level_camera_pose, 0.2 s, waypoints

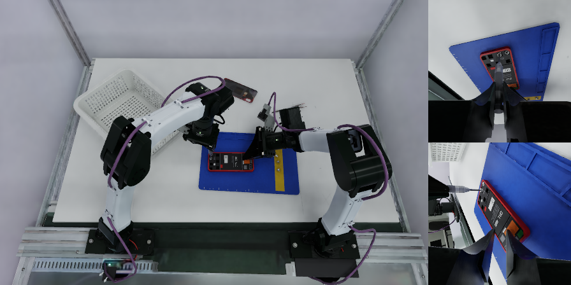R 108 911 445, -82 55 15, 56 77 30, 22. L -17 850 446, -11 99 1, 27 2 96, 14. Camera 946, -1 88 48, 100 1 0
R527728361418555515556577530022 L496713361489599501527502596014

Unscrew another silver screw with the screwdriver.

R528731360421559516561574528023 L496703361499600506530495595000
